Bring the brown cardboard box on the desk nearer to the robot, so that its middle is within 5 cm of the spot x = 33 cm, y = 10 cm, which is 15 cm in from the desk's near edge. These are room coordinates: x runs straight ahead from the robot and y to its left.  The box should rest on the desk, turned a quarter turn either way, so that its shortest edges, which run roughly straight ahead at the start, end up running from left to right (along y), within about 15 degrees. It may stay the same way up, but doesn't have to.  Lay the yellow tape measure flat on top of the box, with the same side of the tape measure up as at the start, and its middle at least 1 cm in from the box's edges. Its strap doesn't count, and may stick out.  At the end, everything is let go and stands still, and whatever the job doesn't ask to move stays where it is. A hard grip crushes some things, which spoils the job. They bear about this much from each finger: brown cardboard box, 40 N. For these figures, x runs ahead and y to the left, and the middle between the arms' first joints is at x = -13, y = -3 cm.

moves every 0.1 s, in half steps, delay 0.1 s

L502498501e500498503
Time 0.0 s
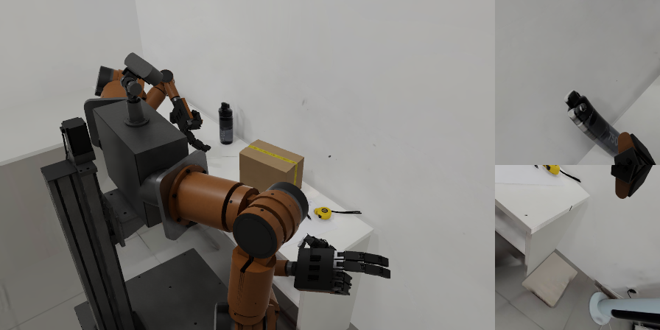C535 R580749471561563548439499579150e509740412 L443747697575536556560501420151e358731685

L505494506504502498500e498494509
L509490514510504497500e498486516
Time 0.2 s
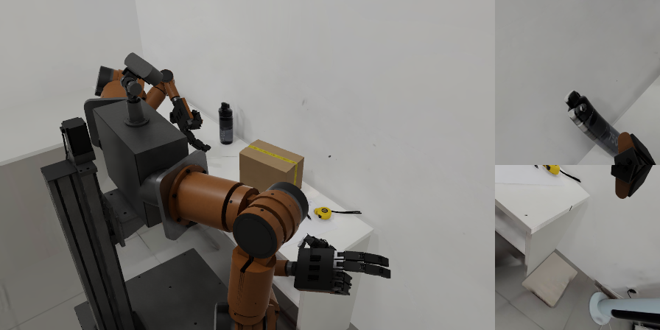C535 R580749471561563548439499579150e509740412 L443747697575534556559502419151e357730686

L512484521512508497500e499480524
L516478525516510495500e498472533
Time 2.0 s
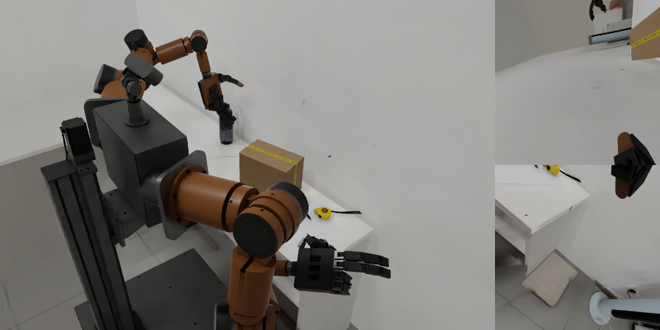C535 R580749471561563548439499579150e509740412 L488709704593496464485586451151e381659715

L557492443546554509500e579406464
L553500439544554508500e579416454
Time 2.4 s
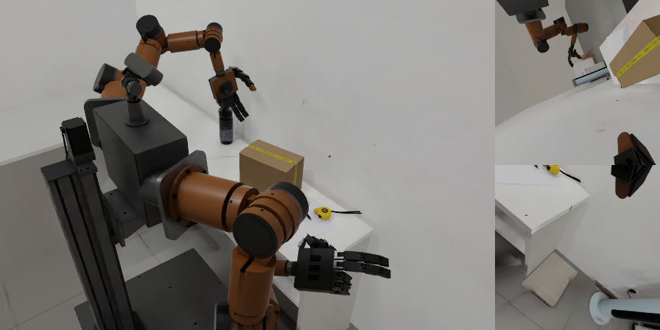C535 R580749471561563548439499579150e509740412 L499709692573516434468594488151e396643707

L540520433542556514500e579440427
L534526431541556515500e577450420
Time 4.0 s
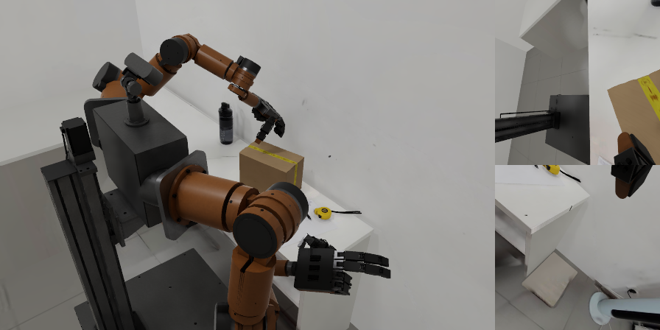C535 R580749471561563548439499579150e509740412 L513735648454585474510534594151e437630642

L500506493506508502500e504504485
Le501502496
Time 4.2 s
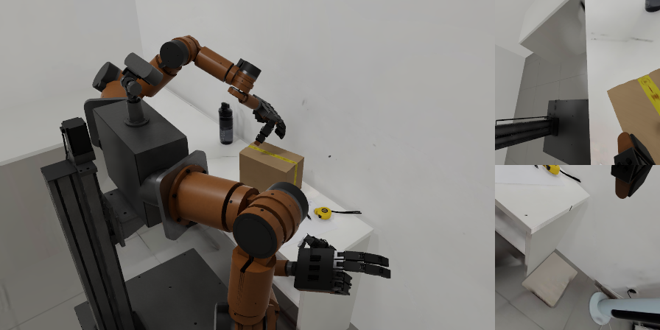C535 R580749471561563548439499579150e509740412 L512735648453585477512532594151e437630641

hold
hold
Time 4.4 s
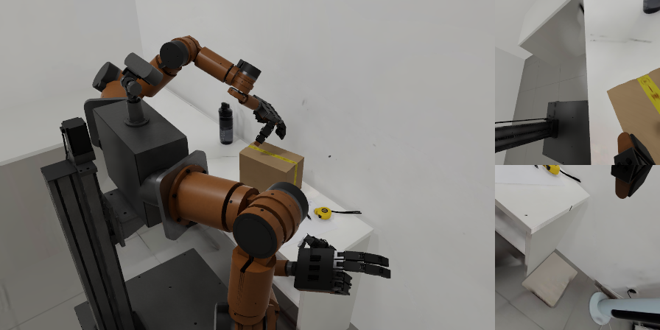C535 R580749471561563548439499579150e509740412 L513735648452585478513531594151e438630641

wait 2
L498506489504500498500
L498514479508502493500
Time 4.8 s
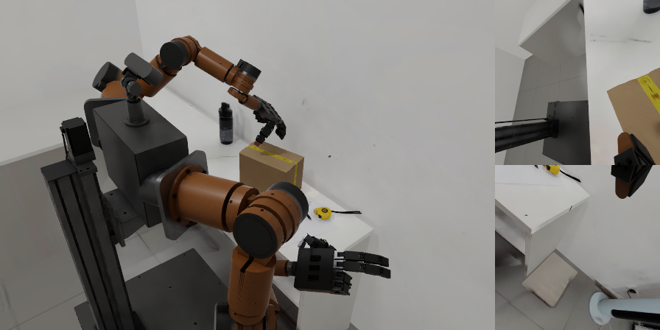C535 R580749471561563548439499579150e509740412 L512736647453586479513530594151e438630639

L498516476509504492500
L497514478510504493500e509514492
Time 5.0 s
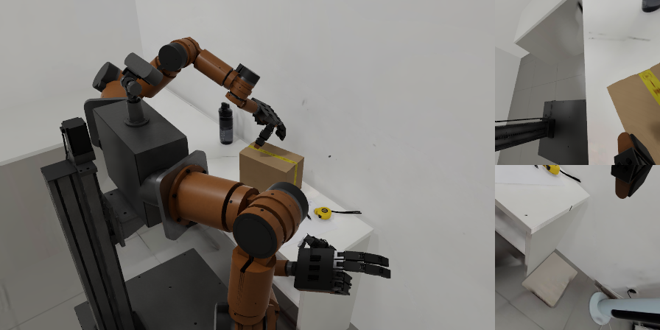C535 R580749471561563548439499579150e509740412 L512737645456588481514528595151e438631636

L498514479510502493500e512520501
L500512480505502496500
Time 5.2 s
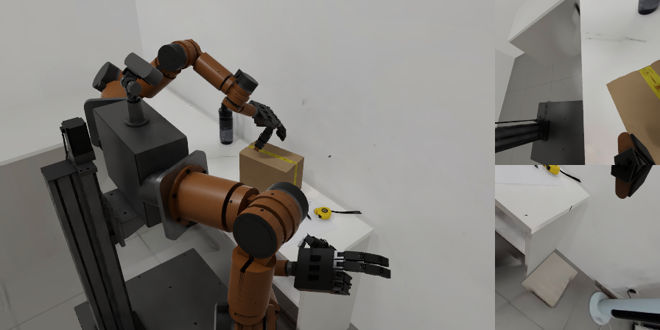C535 R580749471561563548439499579150e509740412 L512739642458590485516523596151e439632634

L499510482505502496500
L498512479508502493500
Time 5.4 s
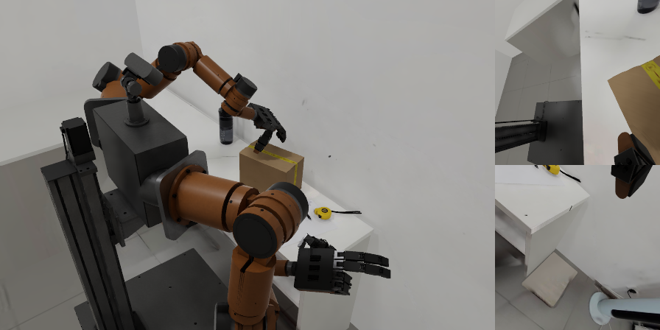C535 R580749471561563548439499579150e509740412 L512740640460591487517521596151e440634633

L498516476510504493500e512526491
L498516476510504493500e514530501
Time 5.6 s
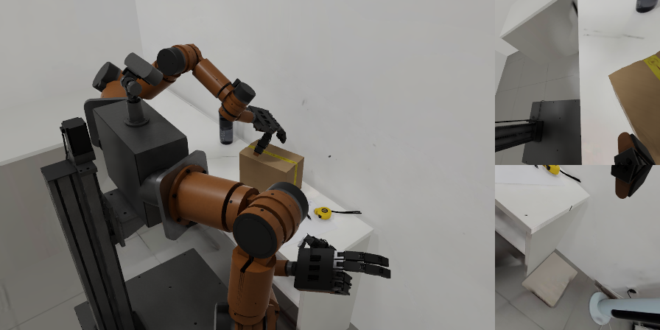C535 R580749471561563548439499579150e509740412 L512741638463593493519515597151e441636630

L498518473508504493500
L498512483506502495500
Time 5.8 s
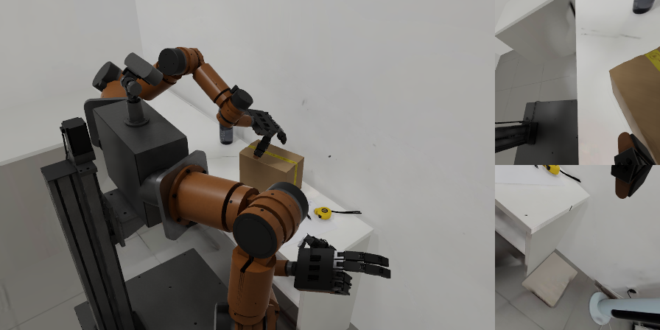C535 R580749471561563548439499579150e509740412 L512743636465594495520513597151e442638630

L499518494
L502524501e512532527
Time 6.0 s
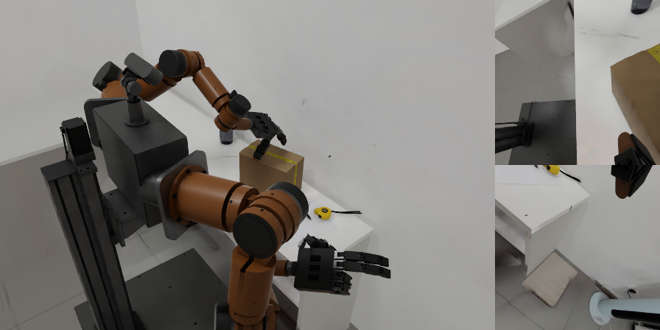C535 R580749471561563548439499579150e509740412 L512745634467594497521511597151e443642630

L499522502e513532532
L502524501
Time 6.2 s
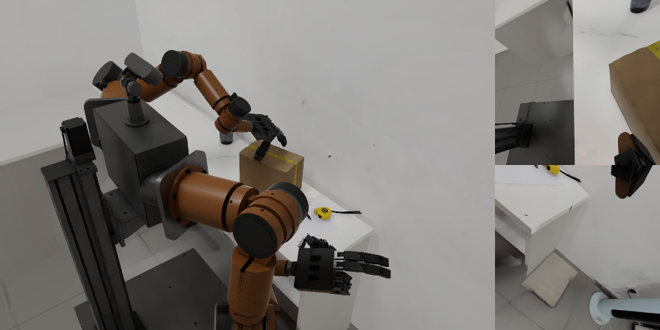C535 R580749471561563548439499579150e509740412 L512747635467594497521510597151e444644631

L504522505
L504520508
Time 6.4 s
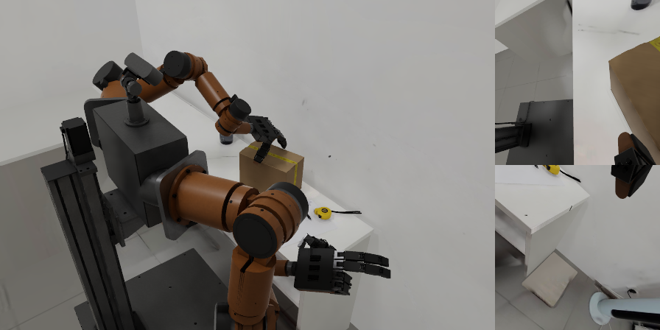C535 R580749471561563548439499579150e509740412 L512749635467594497521511597151e445647633

L505518506e508534533
L502510501e509532539
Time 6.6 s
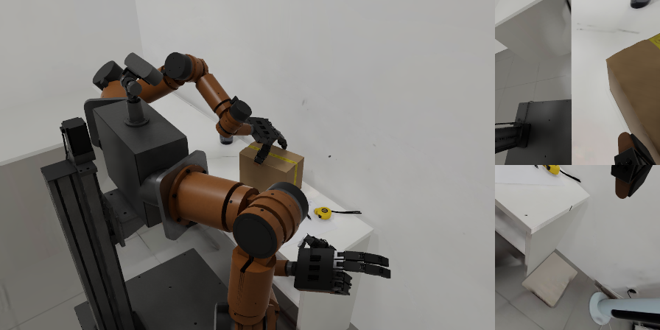C535 R580749471561563548439499579150e509740412 L513751636467594497521510597151e445649634

L498512499
L502514504
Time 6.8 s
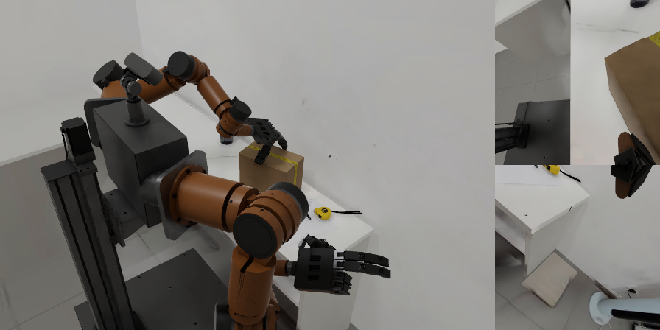C535 R580749471561563548439499579150e509740412 L513752636466594497521511597151e446652637

L502514504
L502512504e502520517
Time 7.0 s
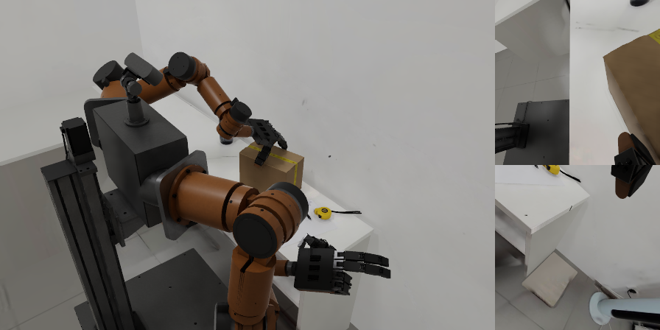C535 R580749471561563548439499579150e509740412 L513754636466594497521511597151e446654638

L503510502e503522520
L500510500
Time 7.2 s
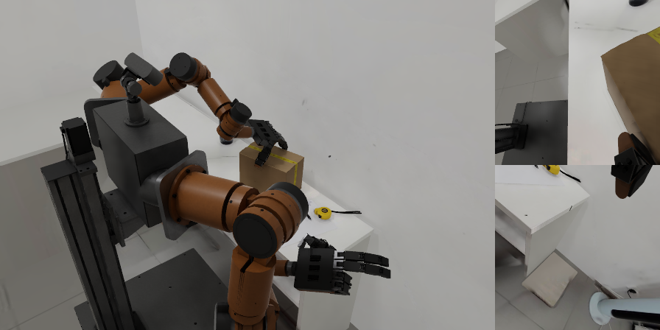C535 R580749471561563548439499579150e509740412 L514755637466594497521511597151e446656639

L500506500499500502466
L500502500500500500466
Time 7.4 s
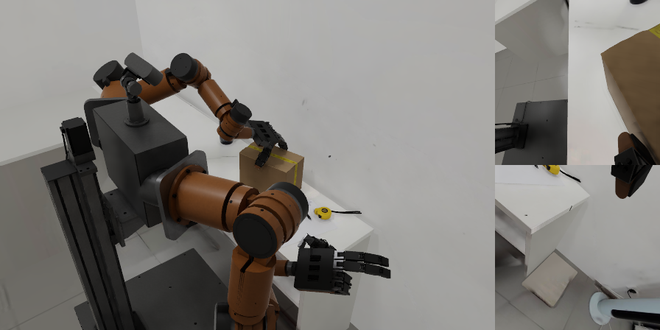C535 R580749471561563548439499579150e509740412 L514755637466594497521511597138e447657640

hold
hold
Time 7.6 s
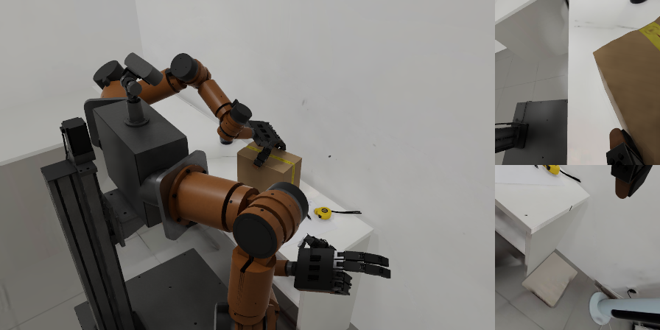C535 R580749471561563548439499579150e509740412 L514756637466594497521511597119e447657640

hold
hold
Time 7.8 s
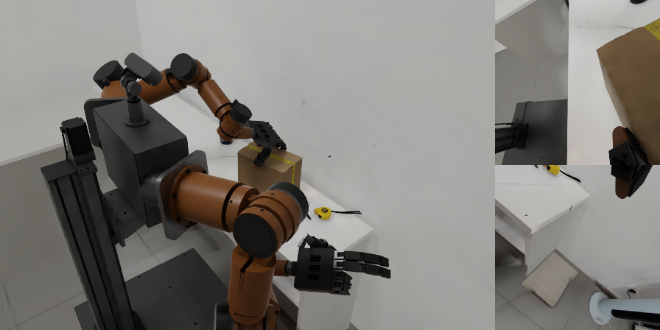C535 R580749471561563548439499579150e509740412 L514756637466594497521511597120e447657640

hold
L500480500
L500462500
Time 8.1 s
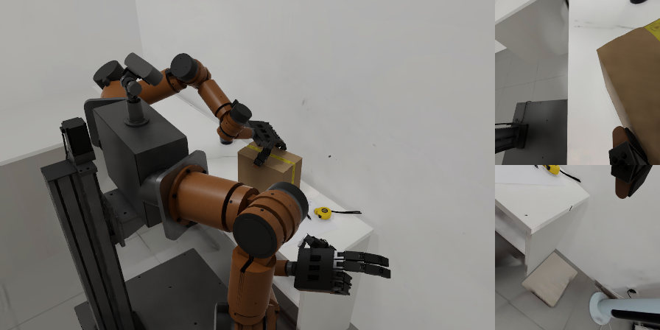C535 R580749471561563548439499579150e509740412 L514755637466594497521511597120e446657640

L502476501
L502494501
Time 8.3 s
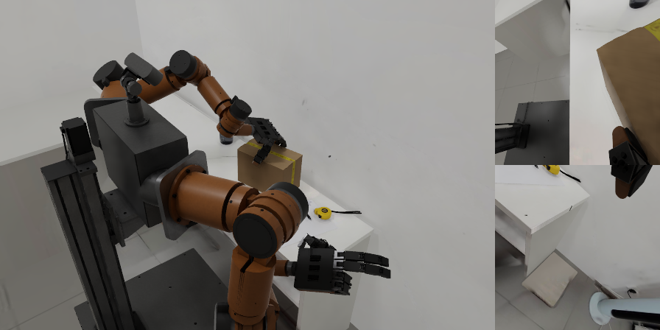C535 R580749471561563548439499579150e509740412 L514751637466594497521511597120e446654641

hold
hold
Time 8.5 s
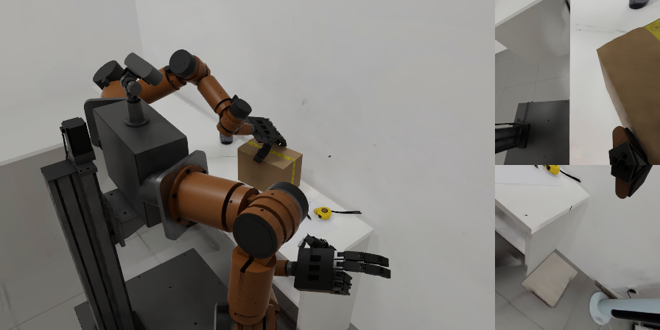C535 R580749471561563548439499579150e509740412 L514751637466594497521511597120e446653641

L500500503499508502500
L501498506497516500500
L500498510498522499500
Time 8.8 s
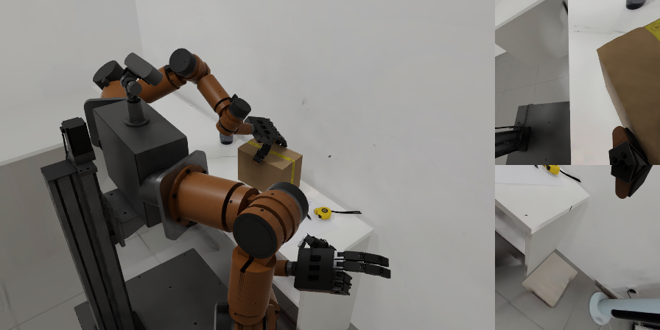C535 R580749471561563548439499579150e509740412 L514751637466594498525512596120e446652643

L500498513501528498500
L499498514500532500500
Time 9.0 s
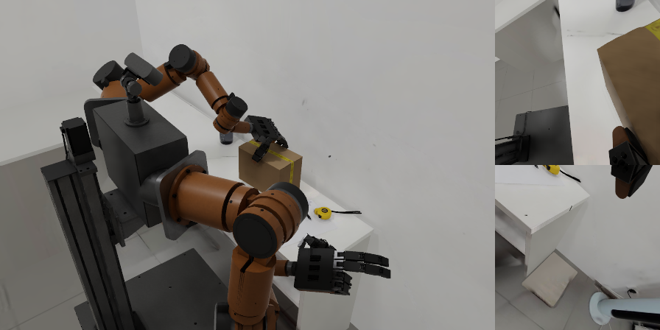C535 R580749471561563548439499579150e509740412 L514751638466594501535512593120e445650647

L499500514500534500500
L499498514500534500500
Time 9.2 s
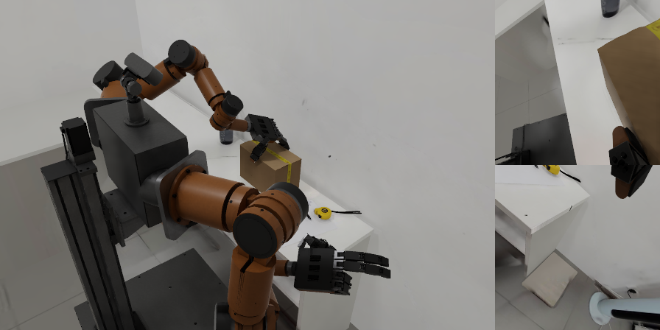C535 R580749471561563548439499579150e509740412 L514751639467594505547512588120e443647652

L498498513500536500500
L499498512501534498500
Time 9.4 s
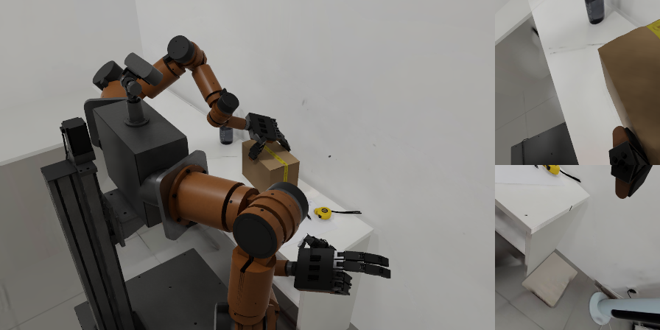C535 R580749471561563548439499579150e509740412 L514751641468594511561512578120e440644659

L497500510500534500500e477480540
L496500509500536500500e475484546
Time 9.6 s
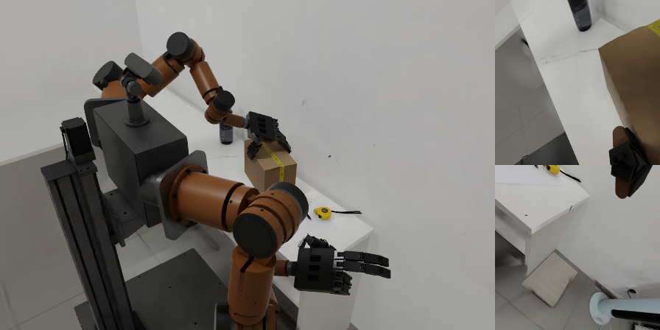C535 R580749471561563548439499579150e509740412 L514751641470594515572512569120e438642665

L497498510503536500500
L496500505500534500500
